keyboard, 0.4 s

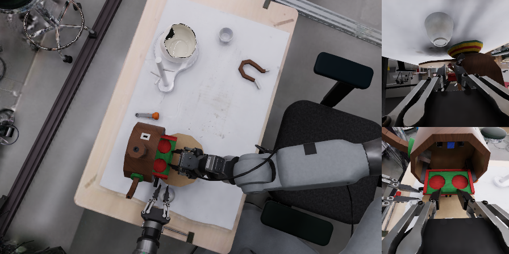R -54 911 22, -70 70 16, 23 0 97, 41. L -84 957 -72, 20 47 86, -97 -2 23, 19. Camera 1037, 1 99 13, 100 -1 0

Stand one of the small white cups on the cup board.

L> a1 r15 s2 z51
